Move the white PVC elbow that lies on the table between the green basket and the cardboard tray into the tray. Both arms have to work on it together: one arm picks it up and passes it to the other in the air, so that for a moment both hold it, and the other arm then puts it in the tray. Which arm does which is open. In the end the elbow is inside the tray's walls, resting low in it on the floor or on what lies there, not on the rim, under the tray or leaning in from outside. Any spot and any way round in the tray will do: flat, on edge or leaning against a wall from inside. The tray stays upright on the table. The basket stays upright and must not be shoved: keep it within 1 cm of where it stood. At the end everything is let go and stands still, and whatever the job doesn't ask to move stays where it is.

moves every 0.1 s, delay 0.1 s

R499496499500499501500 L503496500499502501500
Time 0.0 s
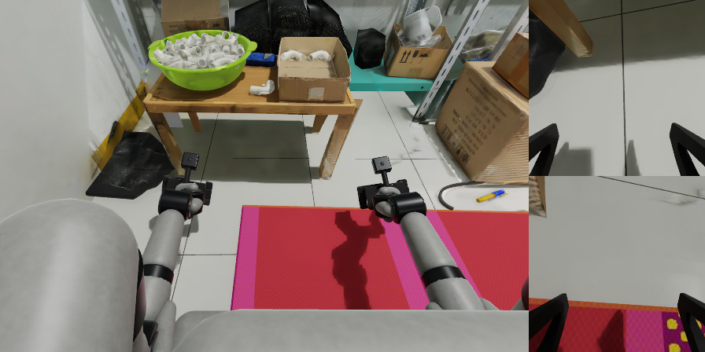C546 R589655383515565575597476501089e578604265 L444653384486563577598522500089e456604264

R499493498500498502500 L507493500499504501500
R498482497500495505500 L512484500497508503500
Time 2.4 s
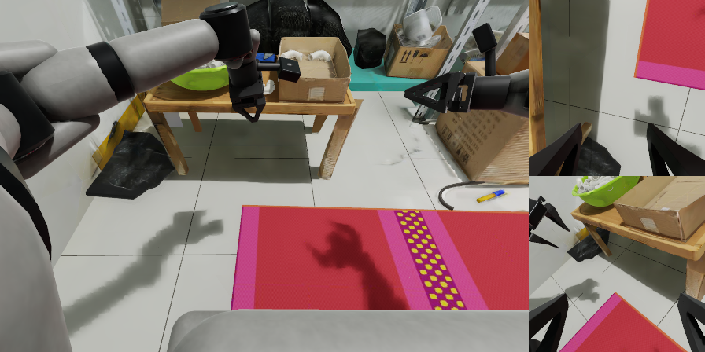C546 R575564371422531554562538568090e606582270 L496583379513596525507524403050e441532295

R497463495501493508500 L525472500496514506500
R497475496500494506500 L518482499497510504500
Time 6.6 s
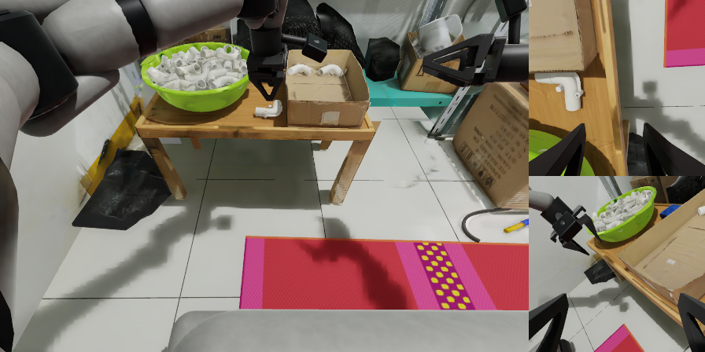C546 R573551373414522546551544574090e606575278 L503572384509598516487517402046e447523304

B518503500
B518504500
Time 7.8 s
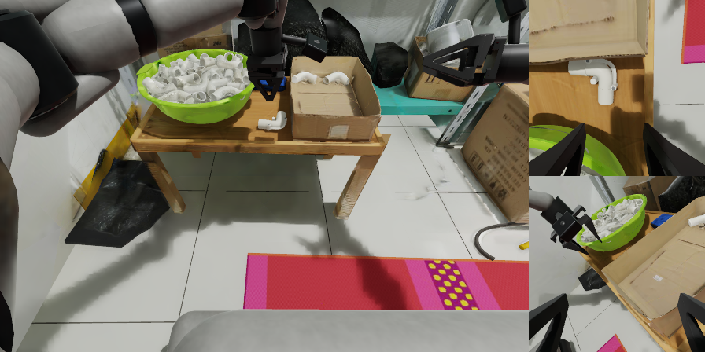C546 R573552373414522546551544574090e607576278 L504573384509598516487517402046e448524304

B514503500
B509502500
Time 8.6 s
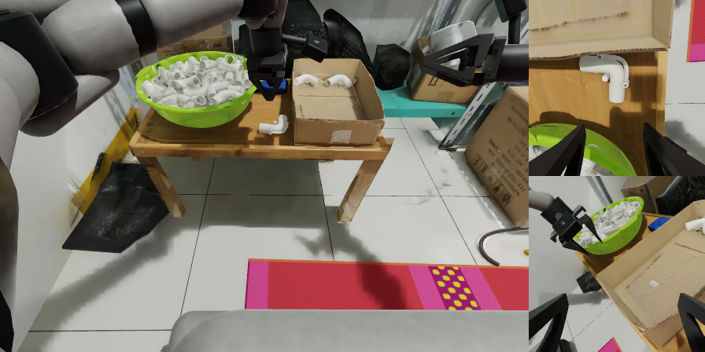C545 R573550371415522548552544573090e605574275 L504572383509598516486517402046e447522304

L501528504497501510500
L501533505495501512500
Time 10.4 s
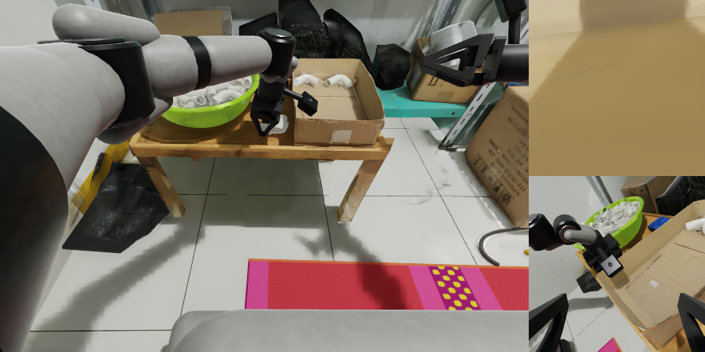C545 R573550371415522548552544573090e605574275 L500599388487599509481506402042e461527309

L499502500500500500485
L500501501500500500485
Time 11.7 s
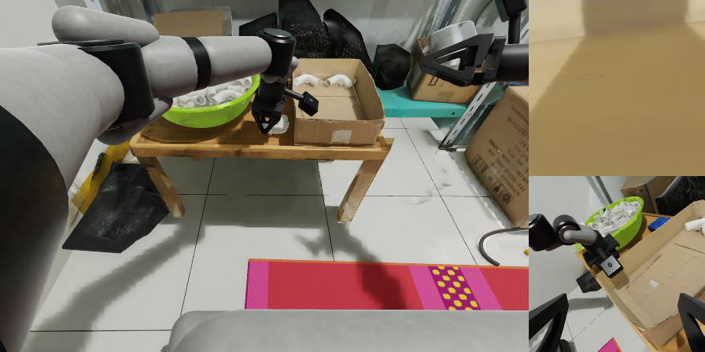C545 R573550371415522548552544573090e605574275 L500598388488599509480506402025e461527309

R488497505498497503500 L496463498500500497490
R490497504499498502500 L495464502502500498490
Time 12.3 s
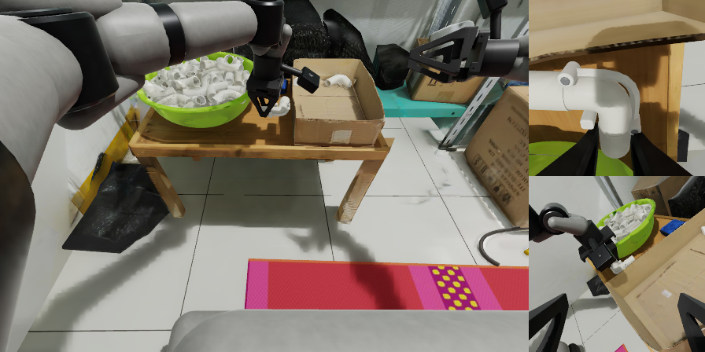C545 R566548374411518542545549575090e604572279 L500584386497599510479509403025e455520306

R486494508498496503500 L511458502506504486490
R482494507498495504500 L518466501507505483490
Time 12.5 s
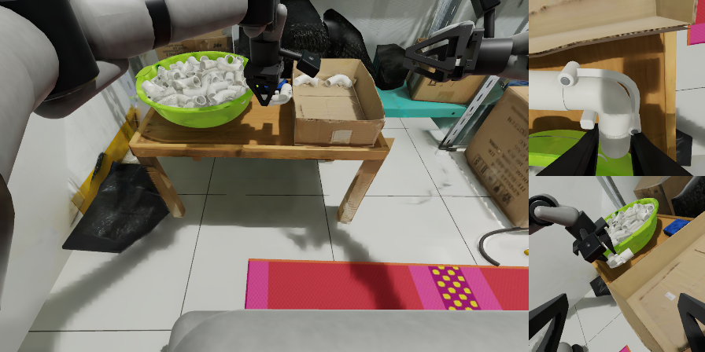C545 R563548376410518540543551574090e603570281 L503574386508599513477515404025e451517303

R483493506498495504500 L519475501506505483490
R484493506498495504500 L523482500506506482490
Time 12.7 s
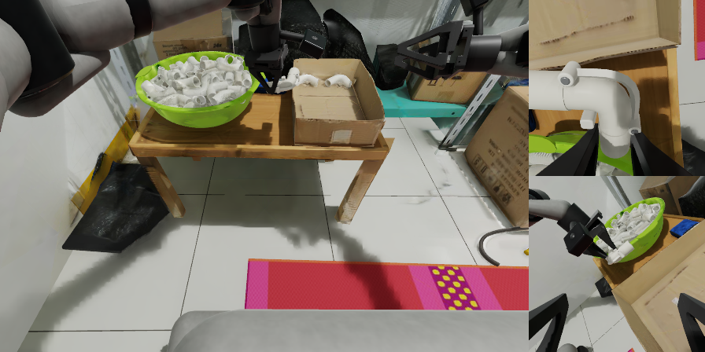C545 R560547377409516537540553575090e602568284 L507567387521596518475523406025e448517302

R484493506498495504500 L523490499505506482490
R484493505498495505500 L522493498505505482490
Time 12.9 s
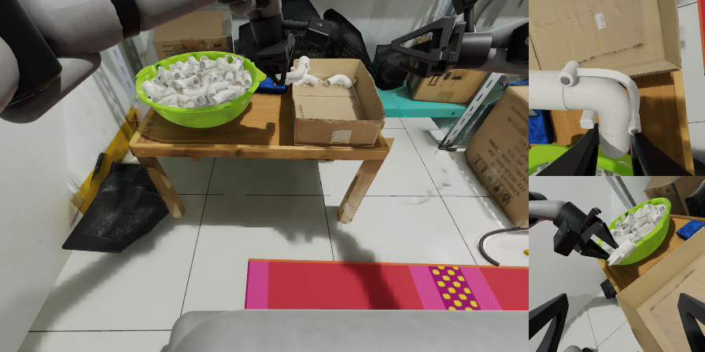C545 R558547378407515535537555575090e601567285 L511566387530593520474528408025e445518302

R484494505498495505500e498489508 L522491499505505482490
R485494504498494505500e499487507 L521491499505506482490
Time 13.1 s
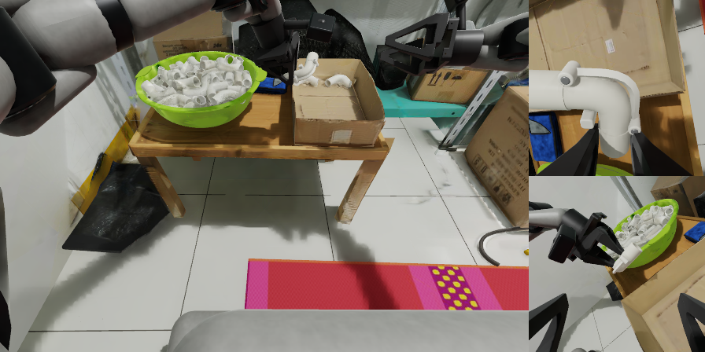C545 R554545380405511530531558575090e600565288 L518564386546586522475536410025e442522302

R488494504498495504500 L520492500505506481490
R491493505498496503500 L517493499505505481490
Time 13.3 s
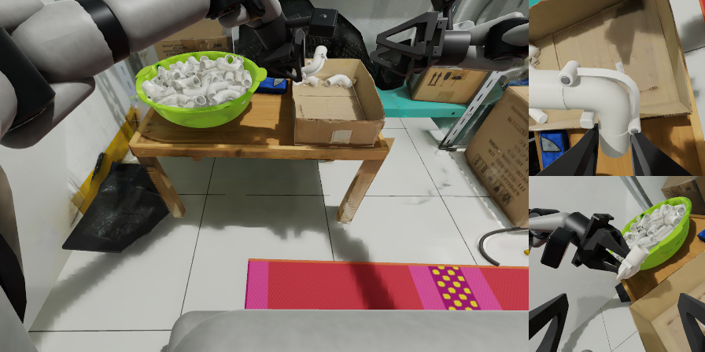C545 R552545381404509527527561575090e600563289 L522562386558578523476543413025e440526301

R488494504498495504500 L516493499505505482490
R487496503498495504493 L515493499505506482490
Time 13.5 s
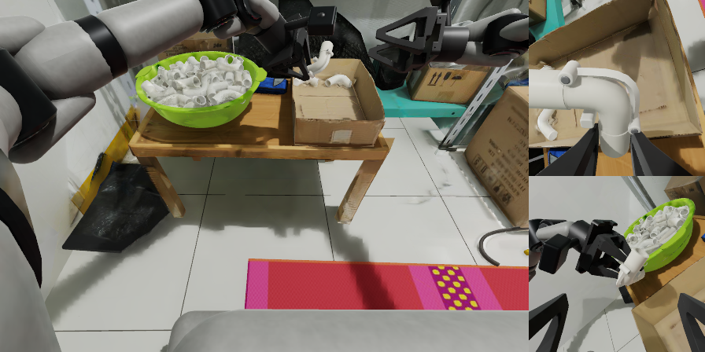C545 R550544382404508525525562574090e599561290 L525562386566572523478547415025e439529301

R490496503498495504493 L514492499506506482490
R493497502499496503500 L508496499503503489490
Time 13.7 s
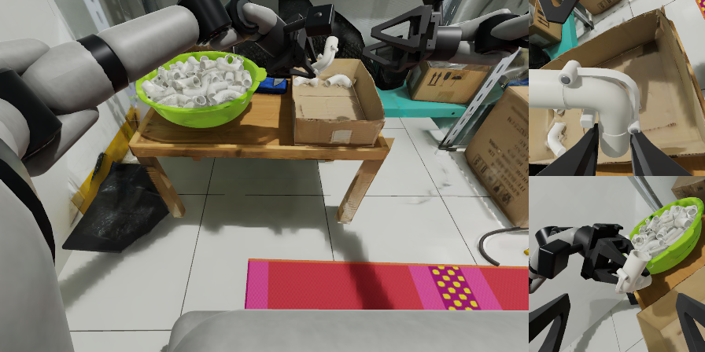C545 R548544382403506522521564574084e598560292 L528560386575562523481553418025e438534301

R494496502499497503486 L508496499503503489490
R494497502499496503486 L509491499505504486490
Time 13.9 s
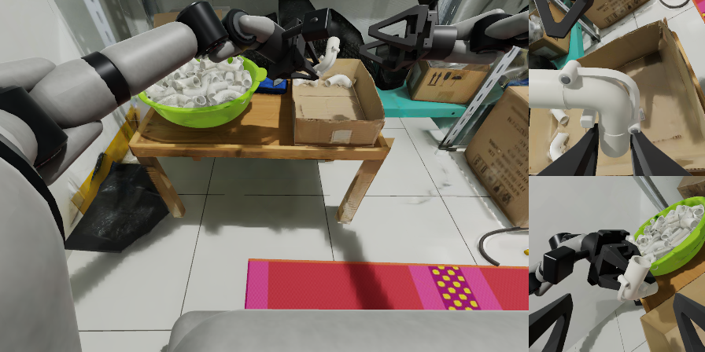C545 R547543383402504520517565574076e597558294 L530560386581554522484557420025e437538301

R494498501499497502492 L506493500503503488490
R494497501499497502489 L506499499502504488490
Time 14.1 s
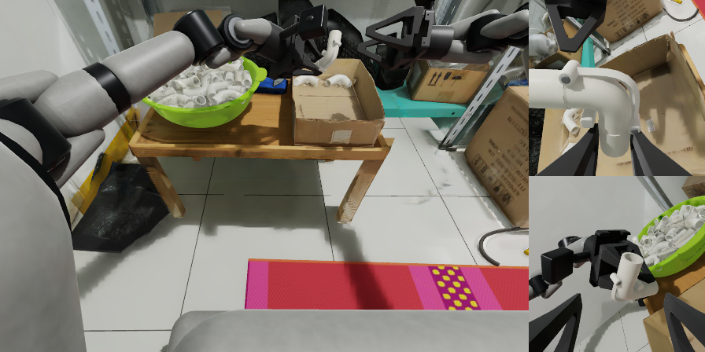C545 R546543383402503518515566573067e597558294 L531559386585547522486561422025e437541301

R494497501498496503489 L507494501504505485490
R495498501499496503494 L505495502503503489490
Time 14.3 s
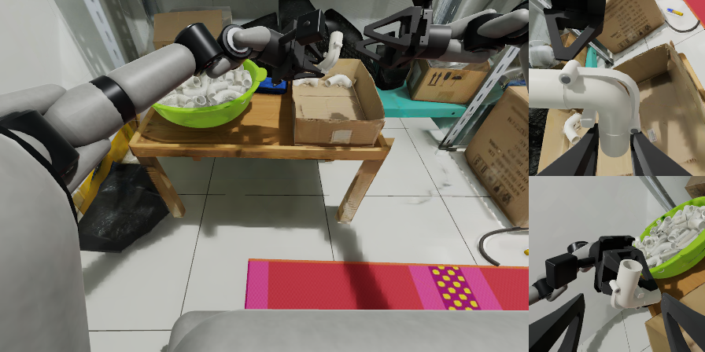C545 R545543384401501515512568573055e596556295 L532558385591537519490564424025e437545302

R496498501499496503500 L504498500503503488490e507523501
R496498500498496503500 L505493500505505484490
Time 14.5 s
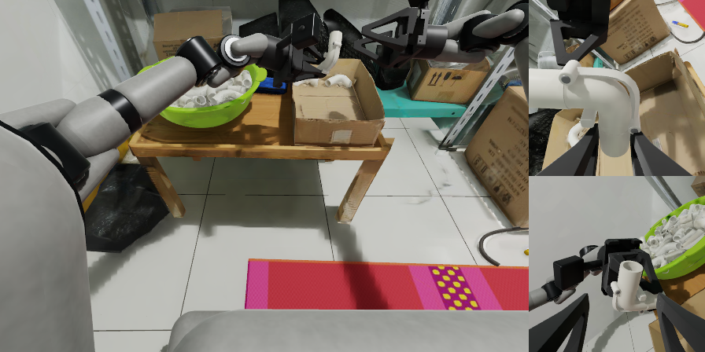C545 R544543384401499513509568572055e595555296 L533557385594529517493566425025e439550302

R495497500498496503500 L504497501505505484490
R495497500499496503500 L503503501503504486490
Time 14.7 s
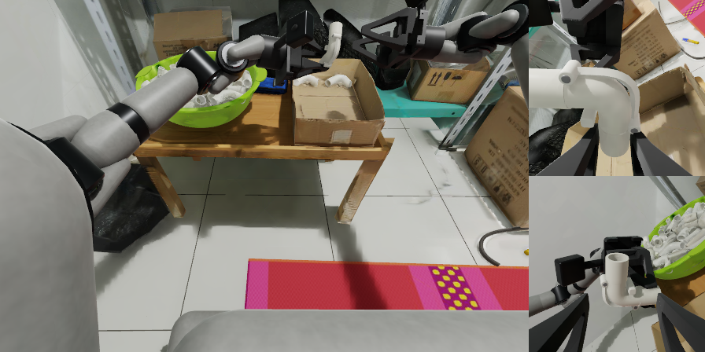C545 R544542384401497511506570571055e594553297 L533556386597517516500569428024e441555302

R497498500499497502500 L504500499503504490490
R498499500499498502500 L502497500502502494490
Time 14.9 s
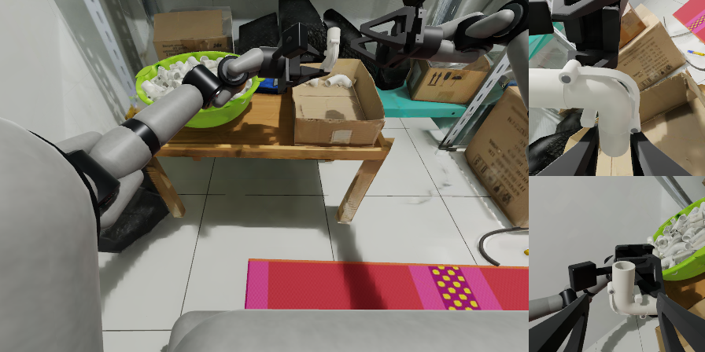C545 R543542385401495509503570571055e594552298 L534557385599509513503570429024e443559302

R499498499 L501496500
R498500499 L500495501
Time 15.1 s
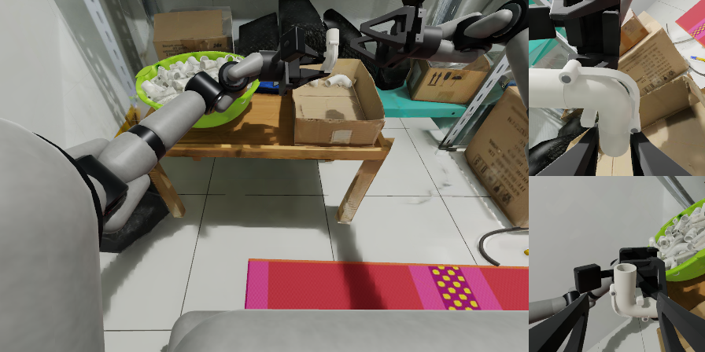C545 R543542385401495509503571571055e594552298 L535557385599507512504570429024e444560303

L500496501
Re501496500 L500497501
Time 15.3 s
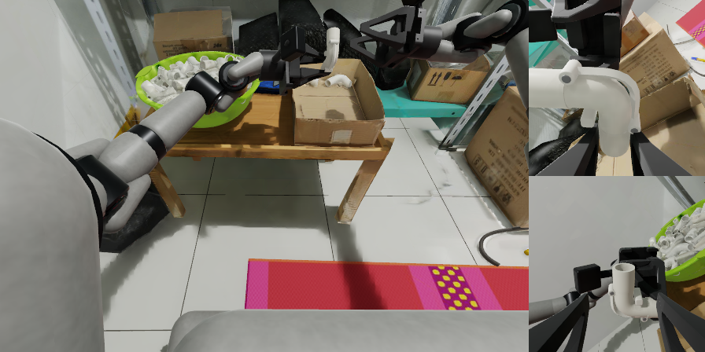C545 R543542385401495509502571571055e593552298 L535557385599507512504570429024e444560303

Re501496500 L500498500
hold
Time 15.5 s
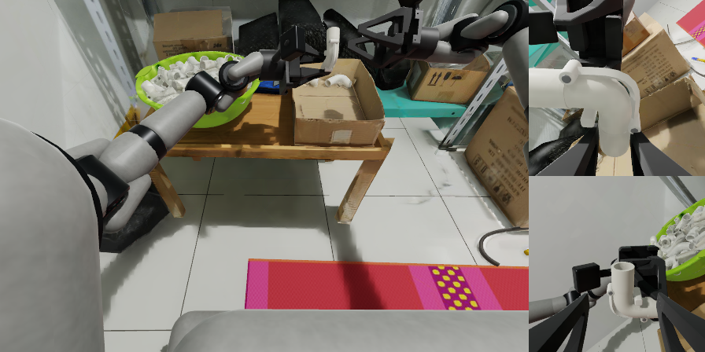C545 R542542384400495507501571571055e593552298 L535557385599506512504571429024e444560303

R503498501
hold
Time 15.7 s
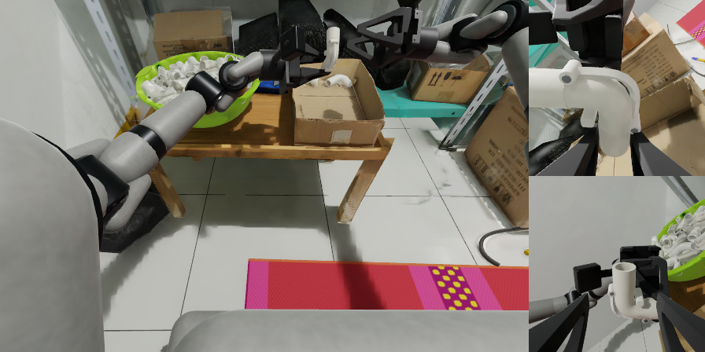C545 R542542384400494507501571571055e593552298 L535557385599507512504571429024e445560303

hold
hold
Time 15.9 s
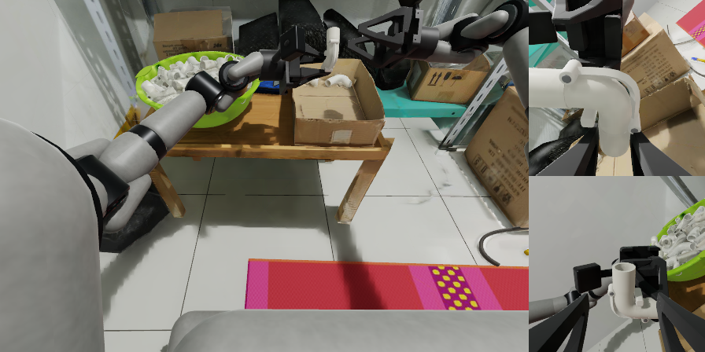C545 R542542384400494508501571571055e593552298 L535557385599507512504571429024e445560303

hold
hold
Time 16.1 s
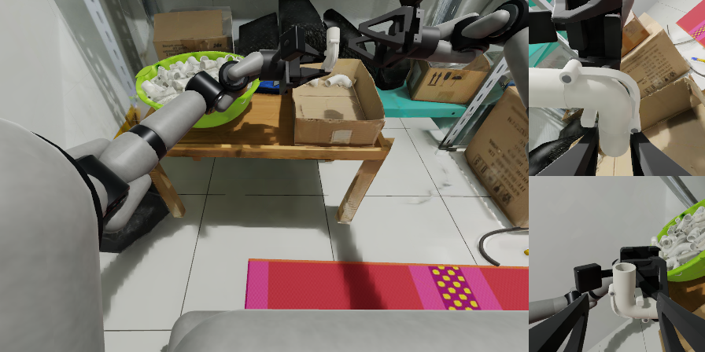C545 R542542384400494508501571571055e594551298 L535557385599507512504571429024e445560303

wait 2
R496500500501500500495
R492500501501501499495
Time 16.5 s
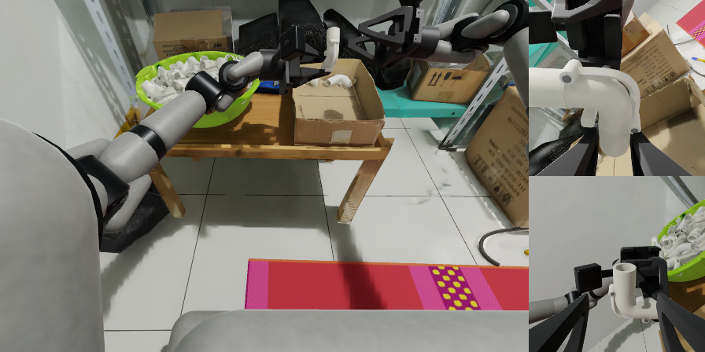C545 R542542384400494508501571571054e594551298 L535557385599507512504571429024e445560303

R486501501501501499493
R483501500
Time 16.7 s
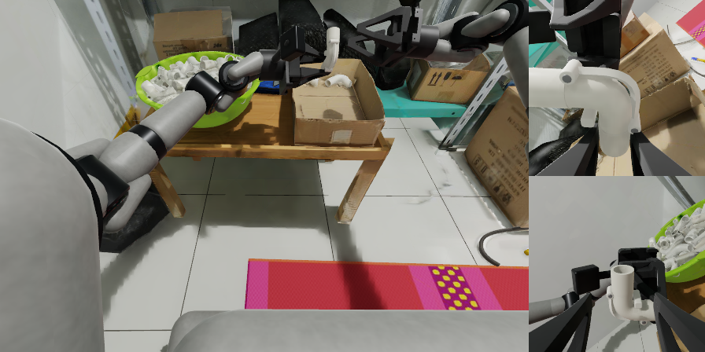C545 R541541385401495509503570571049e593552298 L535557385599507512504571429024e445560303

R484502500
R488502500
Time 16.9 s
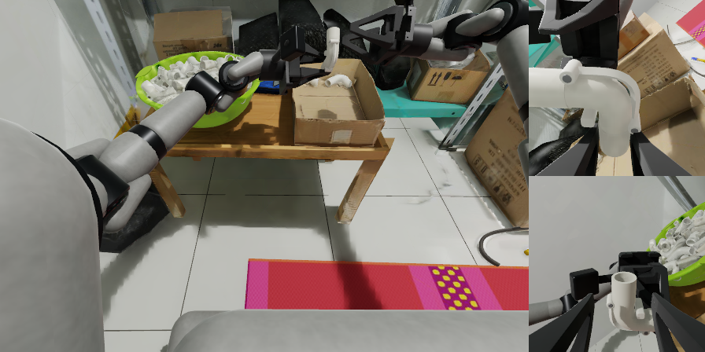C545 R538541385401495509503569572047e592553299 L535557385599507512504571429024e445560303

R490501500
R491501500
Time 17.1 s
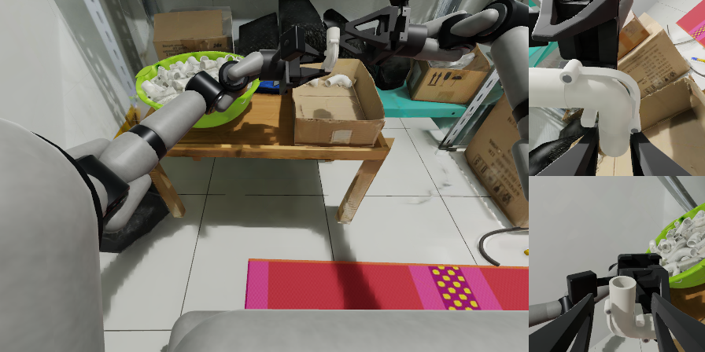C545 R536541386401495509503569572047e591554299 L535557385599507512504571429024e445560303

R491501499
R492501499
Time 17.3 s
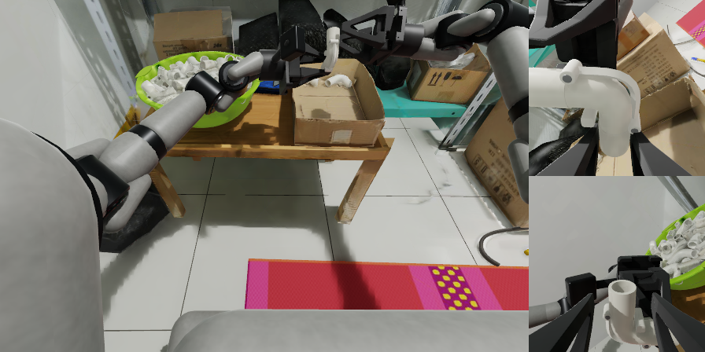C545 R535541386401495509503569572047e591554300 L535557385599507512504571429024e445560303

R493502499
R492502499
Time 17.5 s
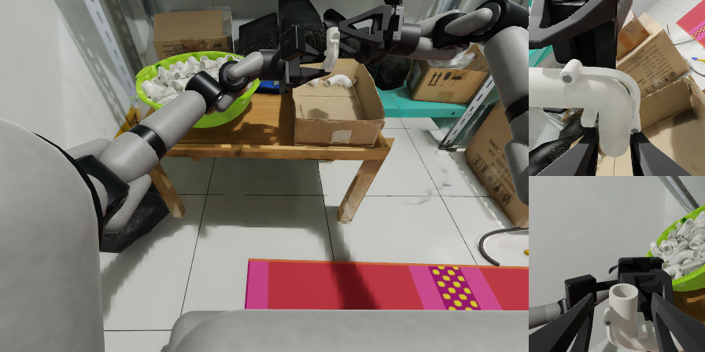C545 R534541386401495509503569572047e590554300 L535557385599507512504571429024e445560303

R494502499499501500492
R496501499499500500492
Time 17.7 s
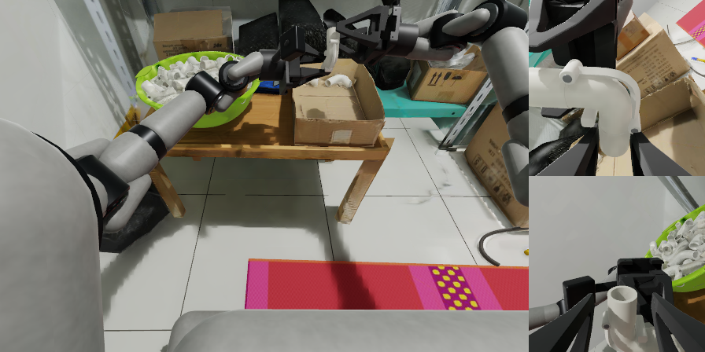C545 R532541386401495509503569572045e590555300 L535557385599507512504571429024e445560303

R499502499499500500485
R499502499500500500485
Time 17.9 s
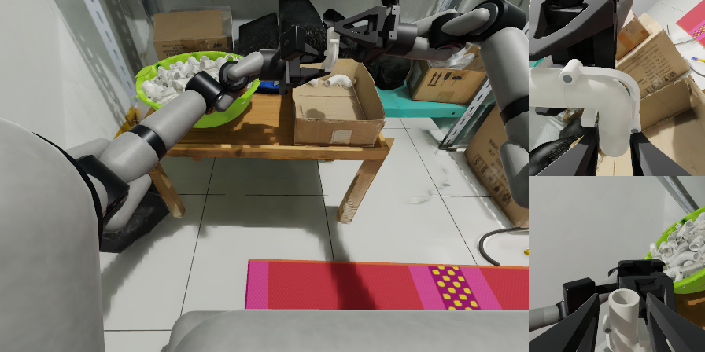C545 R532541386401495510504569572033e589555300 L535557385599507512504571429024e445560303

R499503499500500499485
R499502499499500500485
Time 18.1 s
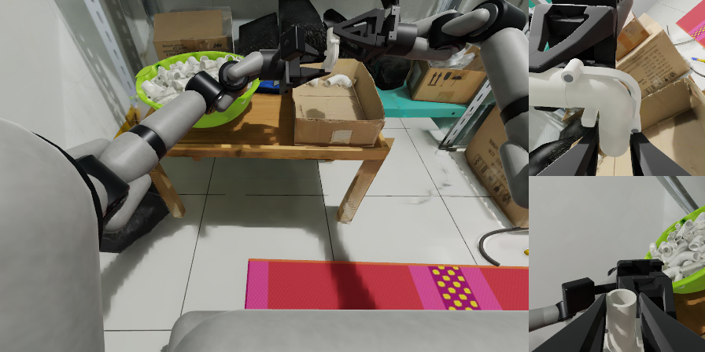C545 R532541386401495510504569572026e589555300 L535557385599506512504571429024e445560303

R499502499499499500492
R499502499499499500492
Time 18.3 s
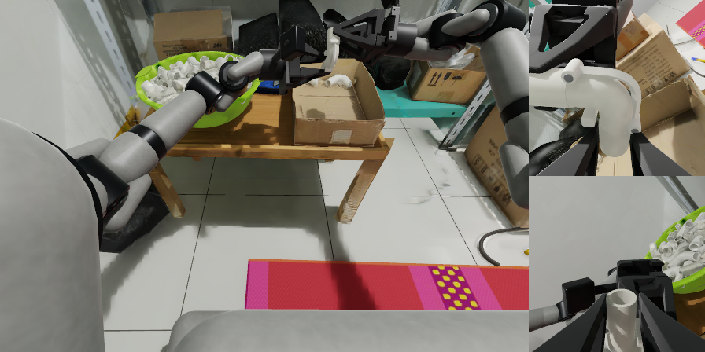C545 R532541386401495510504569572026e589555300 L535557385599506512504571429024e445560303

R499500499500500500492
hold
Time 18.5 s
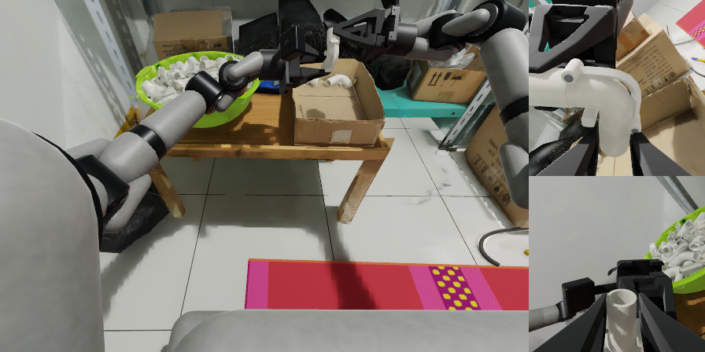C545 R532541386401495510504569572026e589556300 L535557385599506512504571429024e445560303

hold
hold
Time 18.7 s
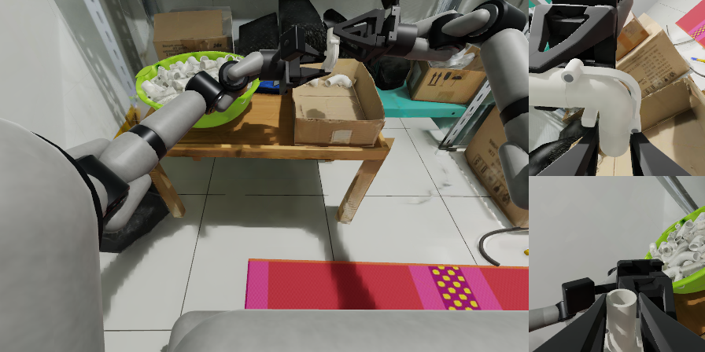C545 R532541386401495510504569572026e589556300 L535557385599507512504571429024e445560303

hold
L500499500500500500527
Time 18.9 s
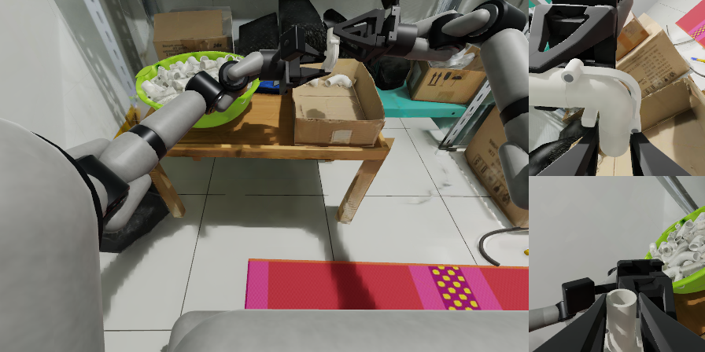C545 R532541386401495510504569572026e589556300 L535557385599507512504571429024e445560303

L500500500500500500527
L500500500500500500519
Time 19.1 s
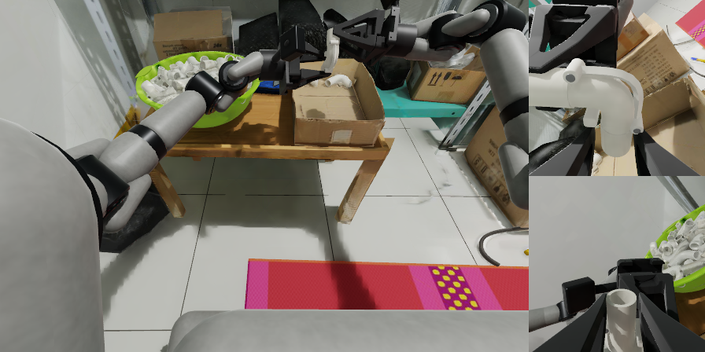C545 R532541386401495510503570572026e589556300 L535557385599507512504571429047e445560303

hold
hold
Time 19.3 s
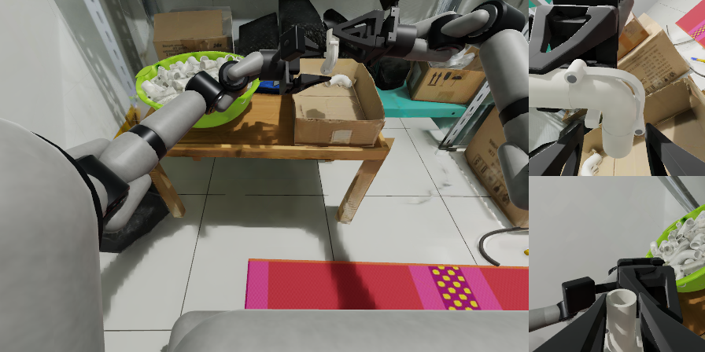C545 R532541386401495510503570572026e589556300 L535557385599507512504571429049e445560303

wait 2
R504501500500500498490 L496500500
R508501500501500496490 L492499499
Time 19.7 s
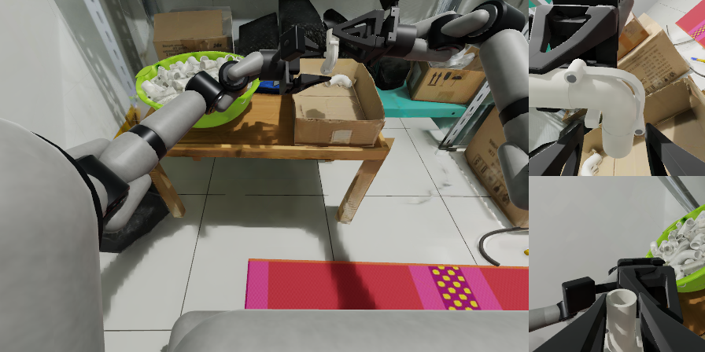C545 R532542385401495509503570571026e590556300 L535557385599507512504571429049e444560303

R512505500501499491490 L483498497500500500506
R517504501503499488490 L473497496500500500506
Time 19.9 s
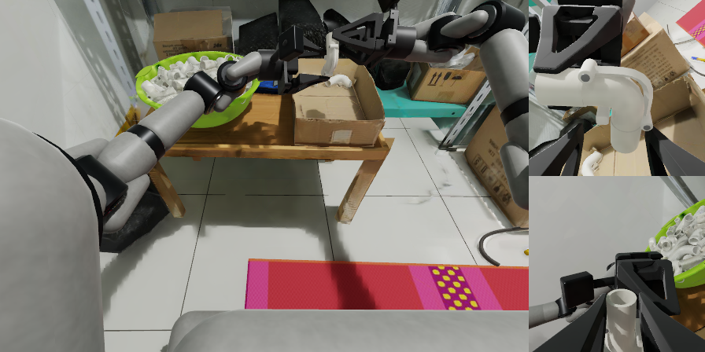C545 R533544385400501508506570571026e591553300 L532556385599507512504571429051e443560302

R515509503504499485490 L467495494501501500518
R513514504504499484490 L464498493500501500515
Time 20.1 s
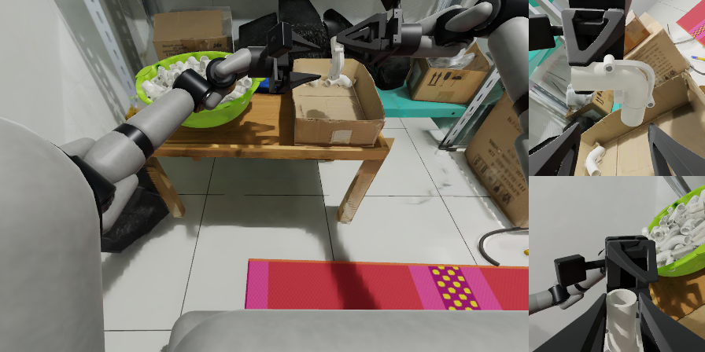C545 R535545385401508507511568573026e592550299 L527555385599506512504571430057e440559301

R508511503502499488490 L474500494500501500508
R504513504503499488490 L477499494500500500516
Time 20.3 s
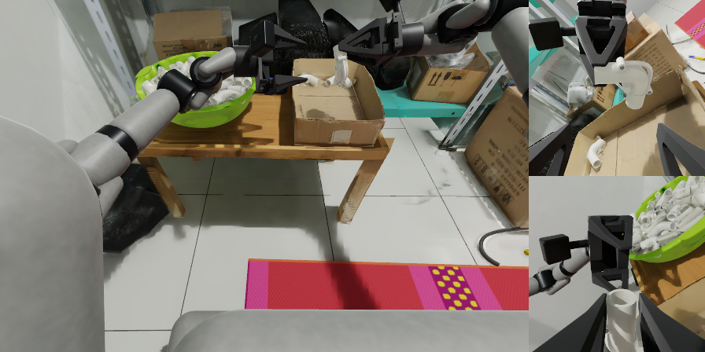C545 R537549385402520506518565574026e593546299 L519555384599507513504571430068e436558298

R501521505504499484490 L476497493500501500516
R500527505503498481490 L481497493500501500515
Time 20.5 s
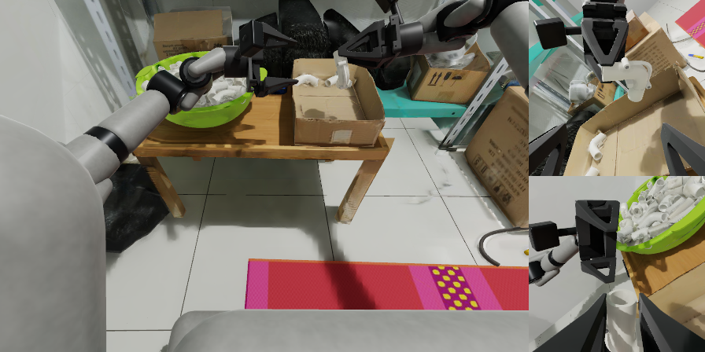C545 R537553386404528506523562575026e592544300 L517554383599506512504571430079e434558297

R500526506503498481490 L484499497500500500507
R500522507504498482490 L494501496
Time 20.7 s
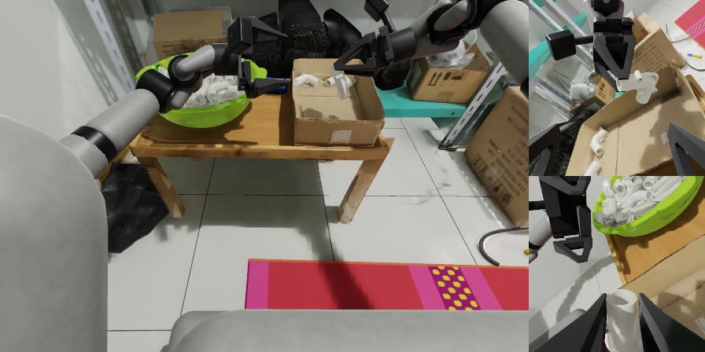C545 R538561387411544506532556576026e591541300 L511553383599507513504571430089e432557296

R497522506504497482490 L499501497
R498523506504497482490 L501500497
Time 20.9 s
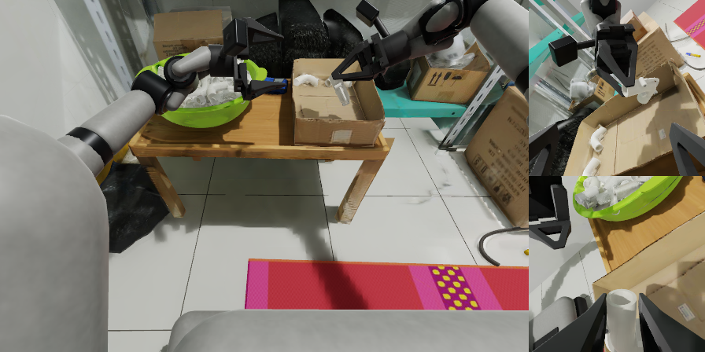C545 R537565388415553505536551578026e590539301 L511553383599507513504571429089e431557295

R498522506504498482490 L501500497
R498521507504498482490 L501500497
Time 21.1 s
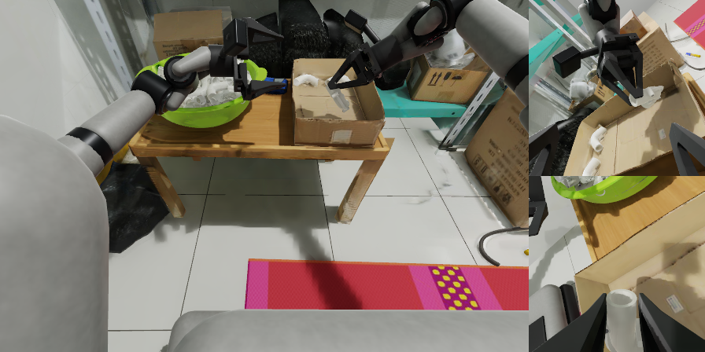C545 R537572389424565504541544580026e587537302 L511553383599507513504571430089e431557295

R499522508504498481490 L501500498
R500521507505498481490 L501500498
